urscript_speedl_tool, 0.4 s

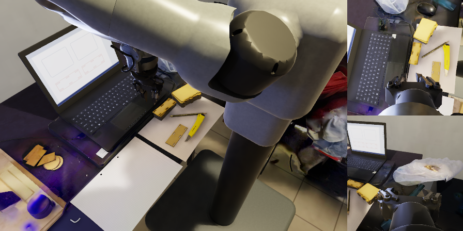R 216 582 916, -74 59 32, 40 0 92, 89. L -79 626 611, -1 97 22, 90 10 -42, 31. Camera 763, 0 75 66, 100 0 0

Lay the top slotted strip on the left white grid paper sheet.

speedl(in_tool([0.000, 0.000, 0.000, 0.00, 0.00, 0.00]), a=5) # right
rq_move(0) # right
speedl(in_tool([0.078, 0.010, 0.058, -0.22, -0.24, 0.40]), a=5) # left
rq_move(197) # left
